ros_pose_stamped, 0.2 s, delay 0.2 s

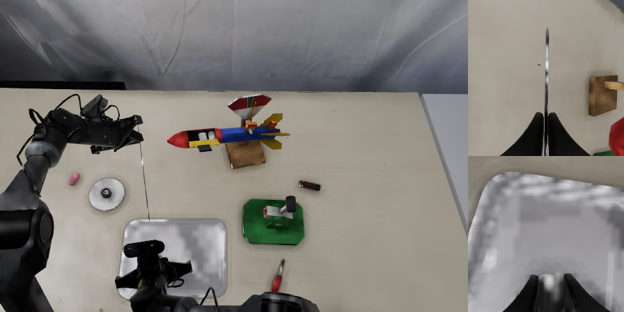R 189 142 47, 56 13 -82, 21 -98 -1, 18. L 480 201 139, 37 -54 -76, 15 -77 62, 2. Camera -4 -3 926, 48 -5 -88, -2 -100 4
right_pose: {position: {x: 0.1895, y: 0.1419, z: 0.0465}, orientation: {x: -0.948, y: -0.097, z: -0.300, w: 0.038}}
right_gripper: {position: 0.0177}
left_pose: {position: {x: 0.4804, y: 0.2008, z: 0.1391}, orientation: {x: 0.927, y: 0.134, z: 0.153, w: 0.314}}
left_gripper: {position: 0.0015}

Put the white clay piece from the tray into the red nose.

right_pose: {position: {x: 0.2563, y: 0.0861, z: 0.1182}, orientation: {x: -0.950, y: -0.082, z: -0.292, w: 0.073}}
right_gripper: {position: 0.0143}
left_pose: {position: {x: 0.4804, y: 0.2008, z: 0.1392}, orientation: {x: 0.927, y: 0.134, z: 0.153, w: 0.314}}
left_gripper: {position: 0.0000}
